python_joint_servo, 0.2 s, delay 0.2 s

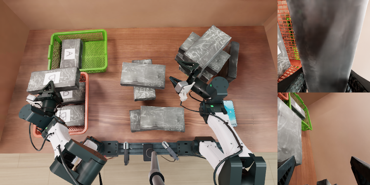R joints 1 64 27 33 -49 -68, 319 -121 268, 65 76 -6, 36 -24 90, 88. L joints 55 66 24 20 48 -73, 276 437 204, 97 9 -24, 24 3 97, 49. Camera 15 26 913, 31 2 -95, 0 -100 -2
right.servo_j([0.014, 1.114, 0.465, 0.575, -0.859, -1.189])
right.gripper.move(0.088)
left.servo_j([0.956, 1.148, 0.427, 0.348, 0.838, -1.270])
left.gripper.move(0.049)

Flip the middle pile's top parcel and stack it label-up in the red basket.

right.servo_j([-0.118, 1.422, 0.376, 0.825, -1.177, -1.639])
left.servo_j([1.038, 1.290, 0.403, 0.398, 0.917, -1.172])
left.gripper.move(0.005)
